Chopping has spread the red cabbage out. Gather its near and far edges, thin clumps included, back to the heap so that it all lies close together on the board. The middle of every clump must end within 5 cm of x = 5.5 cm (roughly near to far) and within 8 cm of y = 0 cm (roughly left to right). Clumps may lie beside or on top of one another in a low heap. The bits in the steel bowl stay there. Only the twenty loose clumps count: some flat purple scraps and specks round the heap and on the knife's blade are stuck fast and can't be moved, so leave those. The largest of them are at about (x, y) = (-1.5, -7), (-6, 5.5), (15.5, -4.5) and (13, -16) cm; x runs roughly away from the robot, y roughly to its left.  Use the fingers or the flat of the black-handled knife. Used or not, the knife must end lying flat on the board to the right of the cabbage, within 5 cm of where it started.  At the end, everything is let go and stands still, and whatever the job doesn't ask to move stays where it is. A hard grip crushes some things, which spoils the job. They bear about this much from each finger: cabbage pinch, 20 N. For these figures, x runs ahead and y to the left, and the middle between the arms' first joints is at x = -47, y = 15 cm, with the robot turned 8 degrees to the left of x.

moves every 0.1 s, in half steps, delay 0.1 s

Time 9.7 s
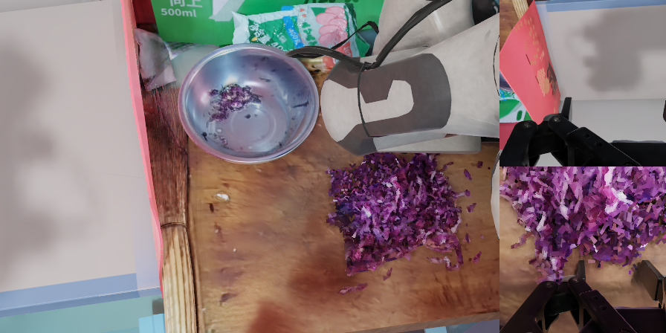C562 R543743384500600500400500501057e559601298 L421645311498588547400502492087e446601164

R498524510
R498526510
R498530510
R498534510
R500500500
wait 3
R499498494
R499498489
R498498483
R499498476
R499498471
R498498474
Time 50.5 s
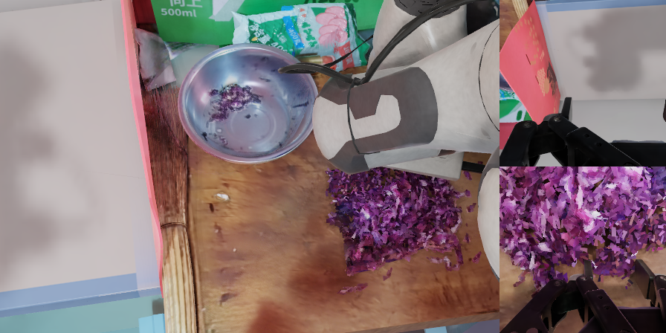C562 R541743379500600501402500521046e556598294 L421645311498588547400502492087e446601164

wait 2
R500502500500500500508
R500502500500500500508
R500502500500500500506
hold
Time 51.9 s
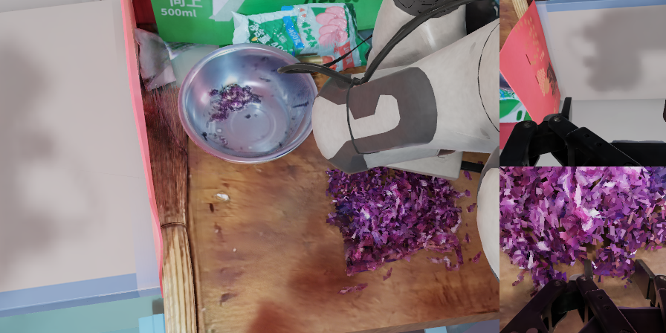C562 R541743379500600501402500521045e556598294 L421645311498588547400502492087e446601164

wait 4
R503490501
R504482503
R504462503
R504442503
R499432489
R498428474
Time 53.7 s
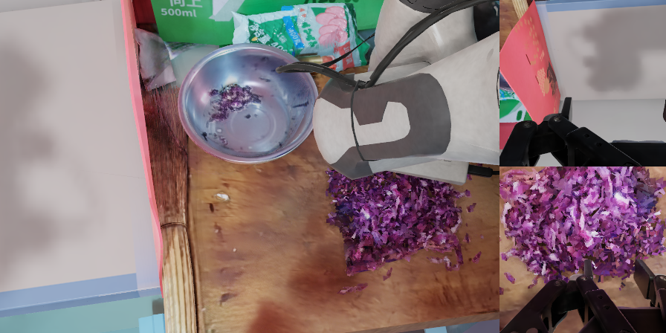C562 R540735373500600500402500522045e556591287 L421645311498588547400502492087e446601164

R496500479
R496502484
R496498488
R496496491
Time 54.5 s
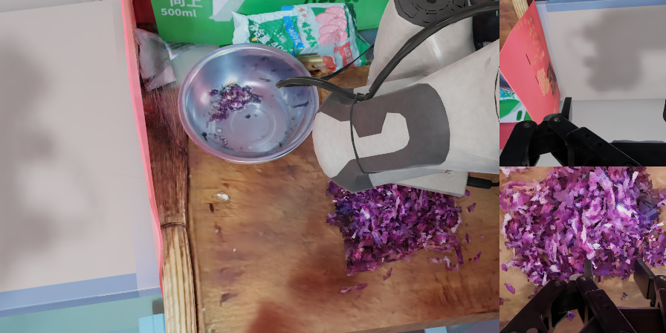C562 R540736370500600500402500521045e556591287 L421645311498588547400502492087e446601164

R498492496
R500492496
R499496498
hold
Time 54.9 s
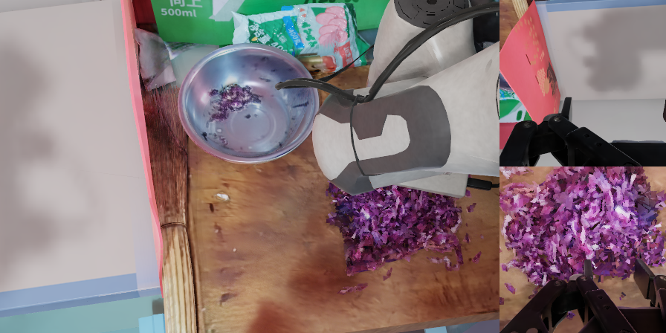C562 R540735370500600501402500521045e556590286 L421645311498588547400502492087e446601164

hold
hold
hold
R501502502500500500511
R501502502500500500511
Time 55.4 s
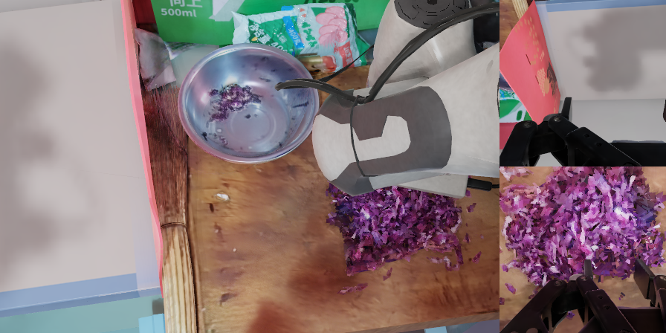C562 R539735370500600501402500521046e556590285 L421645311498588547400502492087e446601164

R501502502500500500510
hold
hold
hold
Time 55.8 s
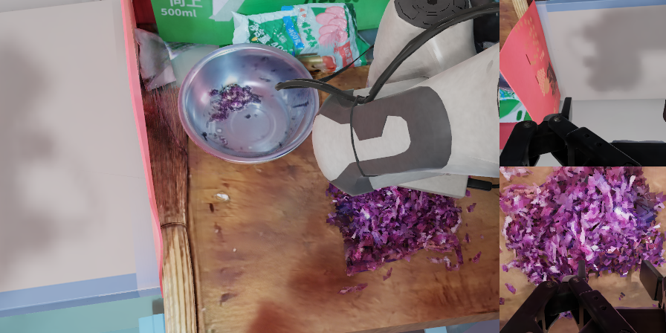C562 R539735370500600501402500521056e556590285 L421645311498588547400502492087e446601164

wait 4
R496484478500500500506
R491466455500500500506
R486464427500500500505
R482464406
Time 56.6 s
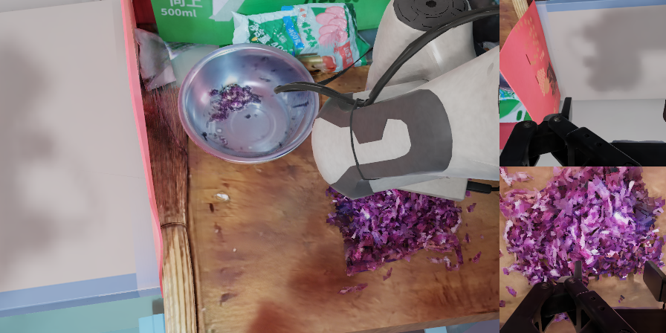C562 R539734367500600500402500521063e556589284 L421645311498588547400502492087e446601164

R481470391500502500500
R487478415
R488496419
R490508427
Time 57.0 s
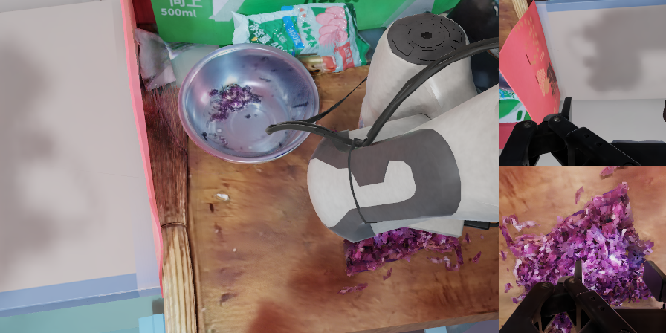C562 R536732355500600500402500522063e557584276 L421645311498588547400502492087e446601164

R489516429
R490518436
R490510449
R492510462
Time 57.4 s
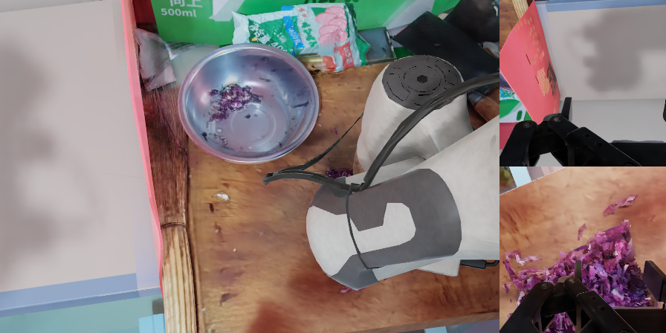C562 R535736346500600500402500522063e556583274 L421645311498588547400502492087e446601164

R495508471
R495508476
R496508479503502501500
R496508482
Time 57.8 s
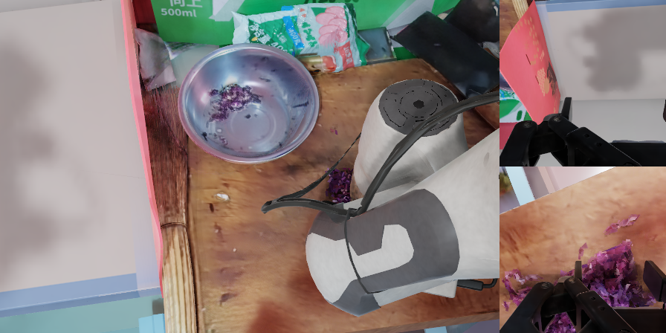C562 R534738342500600500403500522063e556583274 L421645311498588547400502492087e446601164

R496510484
R495512485
R496510487
R496508491
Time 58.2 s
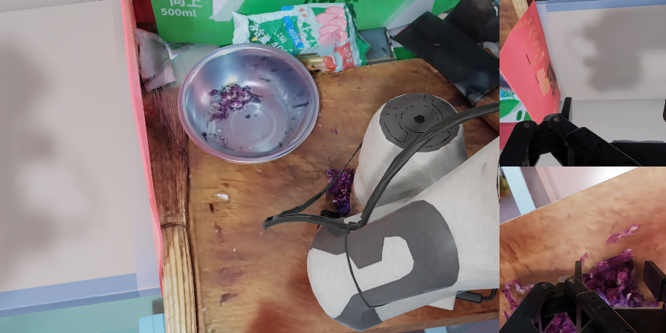C562 R534739340500600501403500523063e555583273 L421645311498588547400502492087e446601164

R497506495
R497504499
R497504499
R497504499
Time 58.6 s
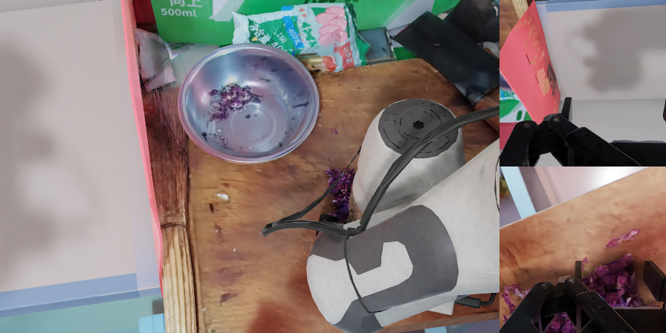C562 R534739339500600501403500523063e555583273 L421645311498588547400502492087e446601164

R500504500
R503502501
R505502502
R504500503
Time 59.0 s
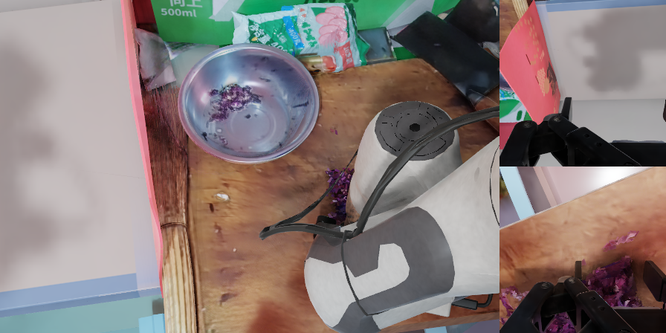C562 R533740339500600501403500523063e555583274 L421645311498588547400502492087e446601164

hold
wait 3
R501504502500498500500
R500508504500494500500
R500512504
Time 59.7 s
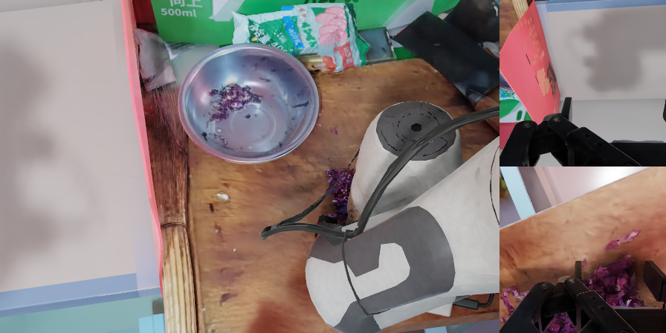C562 R534740339500600501403500523063e555583274 L421645311498588547400502492087e446601164

R502514504
R502514504
R501514506
R501514506
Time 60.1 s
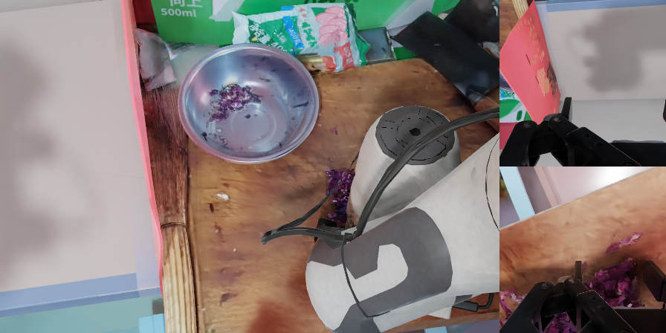C562 R533742338500600501403500522063e554584275 L421645311498588547400502492087e446601164

R501514506
R502514508
R502514508
R500514509
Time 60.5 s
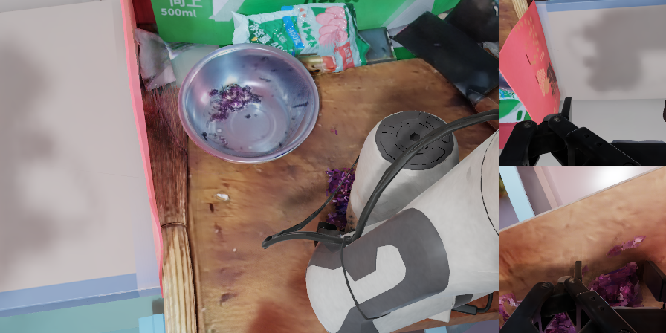C562 R534743338500600501402500522063e554585277 L421645311498588547400502492087e446601164

R500514509
R500518509
R500520509
R500524509
R500528509
R500500500500500500500
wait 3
R500500504
R499500507
R499500507
R499502507
R499502507
R499502507
R499502507500486500500
R499502507500470500500
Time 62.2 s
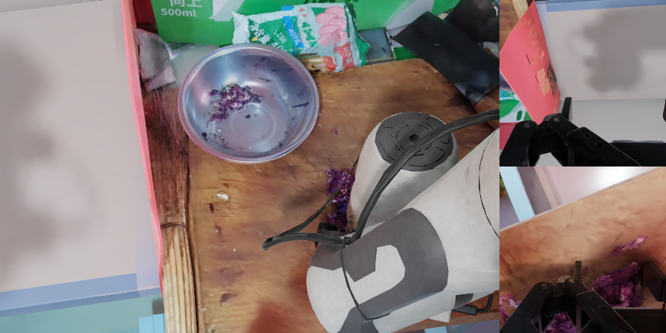C562 R534744338500600501402500522063e554585277 L421645311498588547400502492087e446601164

R498502505500458500500
R500502504500452500500
R500502504498450501500
R500502504498448501500
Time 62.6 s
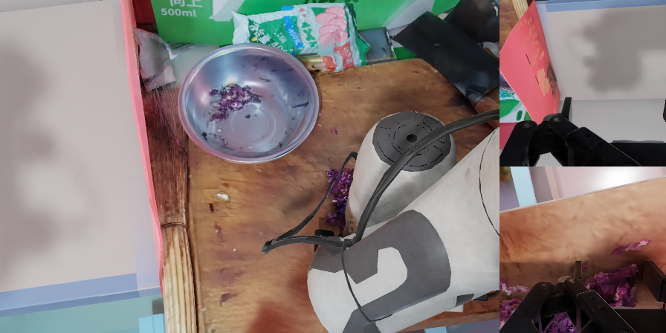C562 R533744339500600501400500503063e554585277 L421645311498588547400502492087e446601164

R500502504498454501500
R500502504498460501500
R500502504498474501500
R500502504498484501500
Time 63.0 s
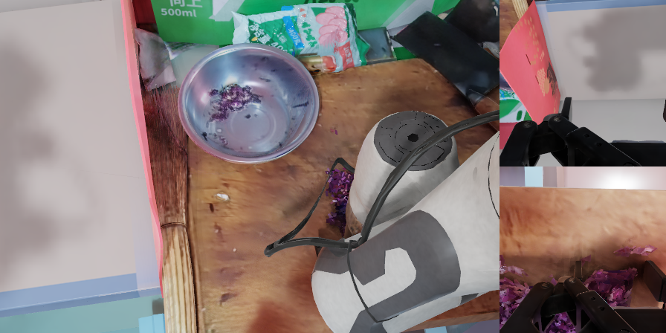C562 R534744339500600501402500482063e555585278 L421645311498588547400502492087e446601164

R500498504498490501500
R499492503498494501500
R499492503
R500492504
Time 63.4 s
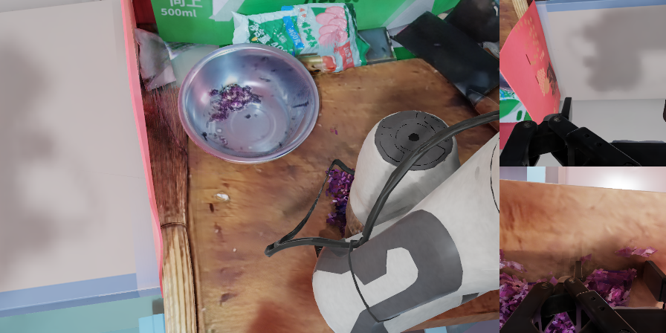C562 R533744339500600501402500479063e556585278 L421645311498588547400502492087e446601164

R502492504
R502492504
R501492502
R501492502
R503494501
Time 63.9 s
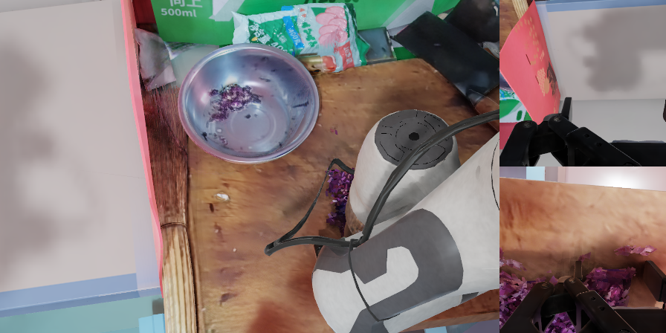C562 R533744339499600501402500478063e556585278 L421645311498588547400502492087e446601164

R504494500
R504494498
R501496497
R501496497
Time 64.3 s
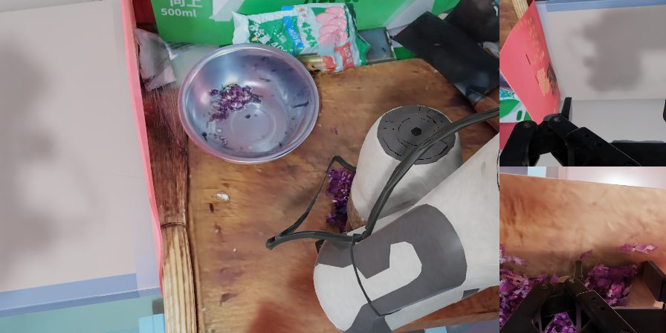C562 R534743339499600501403499477063e557585278 L421645311498588547400502492087e446601164

R500498496
hold
hold
hold
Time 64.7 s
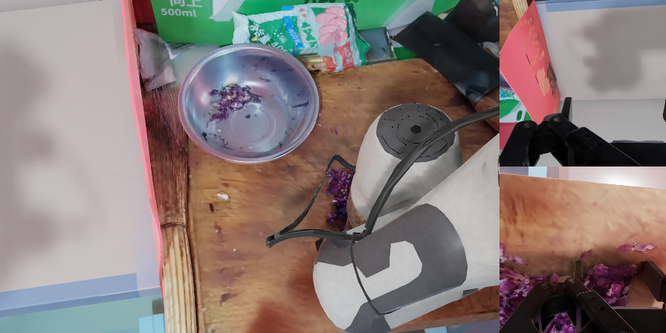C562 R534743339499600500403500477063e557585278 L421645311498588547400502492087e446601164

R501500497500500500483
R501500497500500500483
R501500497500500500485
R499500498501500502495
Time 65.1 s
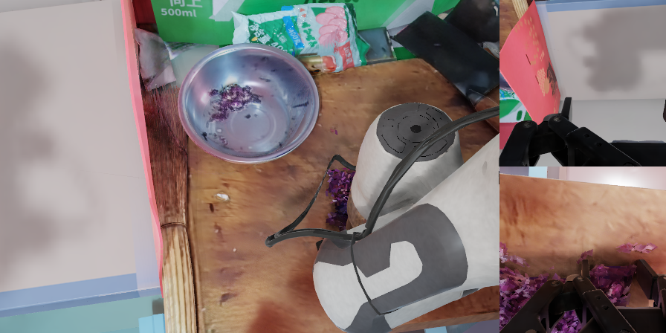C562 R534743339500600500403500477048e557585278 L421645311498588547400502492087e446601164

hold
hold
hold
hold
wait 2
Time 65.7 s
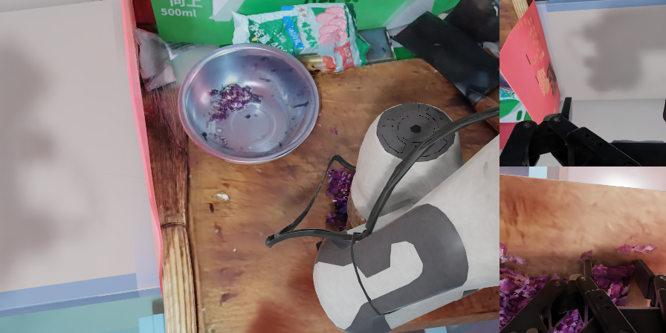C562 R534743339500600500403500477046e557585277 L421645311498588547400502492087e446601164

hold
hold
hold
hold
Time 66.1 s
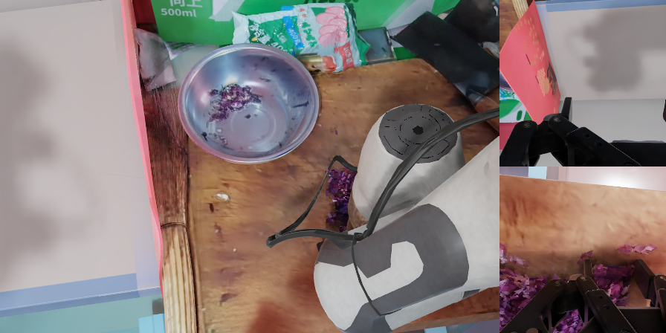C562 R534743339499600501403499477046e557585277 L421645311498588547400502492087e446601164

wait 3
R501492493
R502484486
R503464487
R503446492
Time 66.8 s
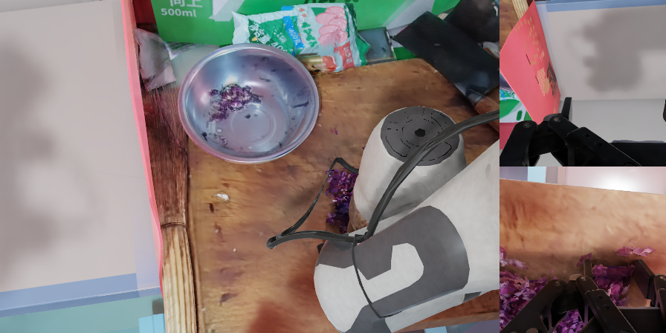C562 R534742338499600501403499477046e557584276 L421645311498588547400502492087e446601164

R504440516
R504440534
R506458553
R506474562
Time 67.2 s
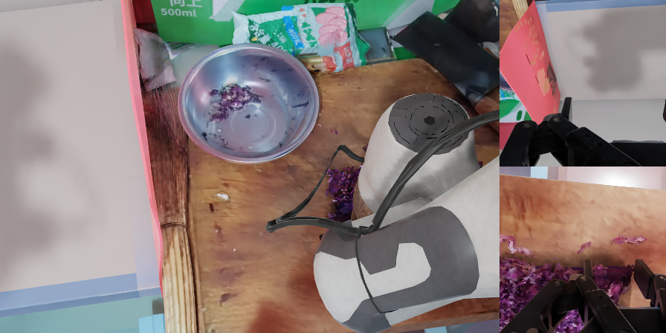C562 R534735340498600502403498477046e558581271 L421645311498588547400502492087e446601164

R505490564
R504500558
R502506553494500496500
R501510542494500496500
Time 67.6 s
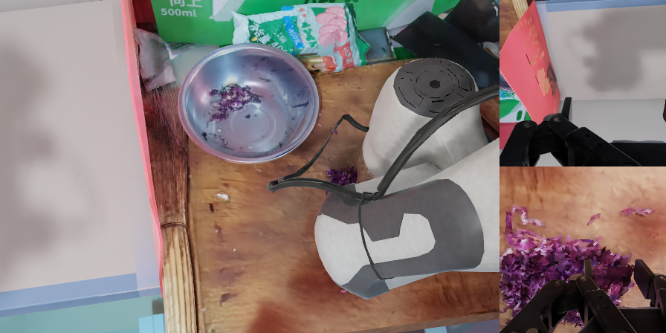C562 R535732347498600503403499477046e559581271 L421645311498588547400502492087e446601164

R502516535494500496500
R504518531494500496500
R506520530494500496500
R508520530496498496500
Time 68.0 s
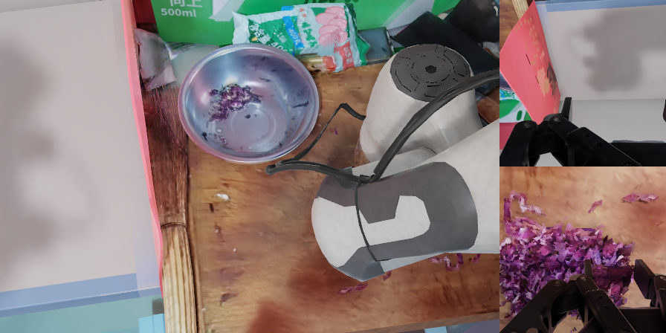C562 R534732351498600503403499478046e559583274 L421645311498588547400502492087e446601164

R506522526
R506524521
R504520518
R504516518
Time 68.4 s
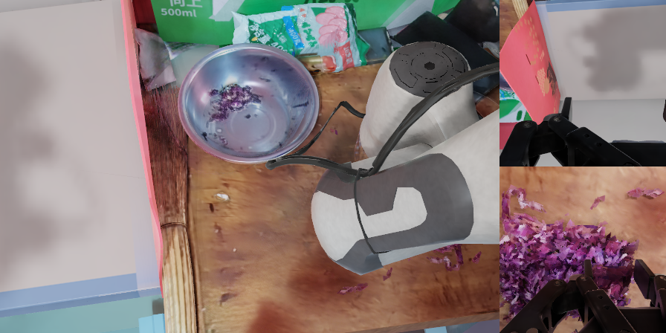C562 R535734352498600502403498478046e559584276 L421645311498588547400502492087e446601164

R504510518
R504508518
R504508518
R505508515
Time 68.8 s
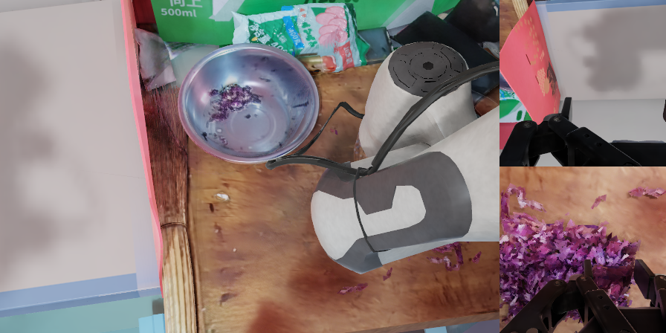C562 R535735353498600502403499477046e559584277 L421645311498588547400502492087e446601164

R502506508
R499504503
hold
hold
